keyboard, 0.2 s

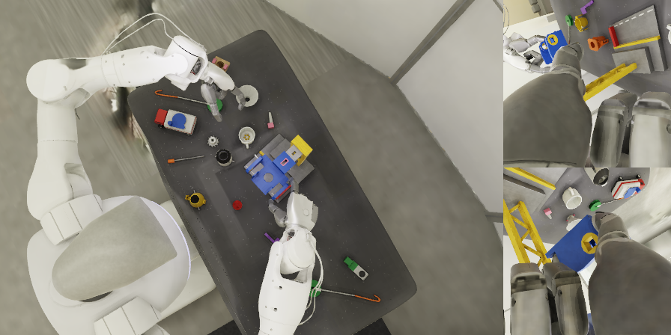R 84 1057 84, -32 88 36, -73 1 -68, 60, tips -54 -63 199, -53 -135 198, -23 -77 97, -4 -81 91, 15 -88 82. L -80 1030 337, 8 73 -68, 68 46 57, 71, tips -53 59 200, -53 144 199, -21 75 100, -1 76 94, 18 83 84. Camera 1322, 0 99 16, 100 0 0

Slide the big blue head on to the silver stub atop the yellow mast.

R> d1 w2 x43 L> x1
